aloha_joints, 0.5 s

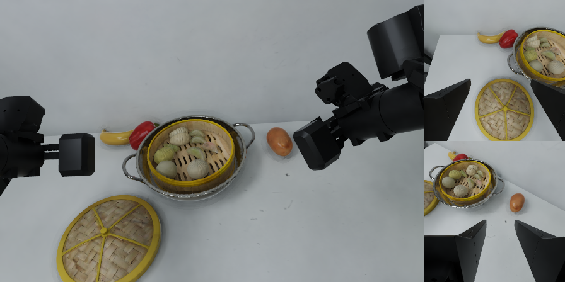R joints 13 82 69 -37 -13 -15, 367 -166 221, 56 38 -74, 55 -83 0, 40. L joints -3 73 64 -41 -1 0, 349 283 224, 64 -2 -77, -4 -100 -1, 86. Camera 35 3 549, 71 3 -70, -3 -100 -8
[-0.044, 1.272, 1.111, -0.708, -0.009, 0.003, 1.00, 0.233, 1.429, 1.208, -0.642, -0.234, -0.262, 0.47]

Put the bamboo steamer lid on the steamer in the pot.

[-0.126, 1.277, 0.696, -0.491, -0.004, 0.004, 1.00, 0.233, 1.429, 1.208, -0.642, -0.234, -0.263, 0.47]
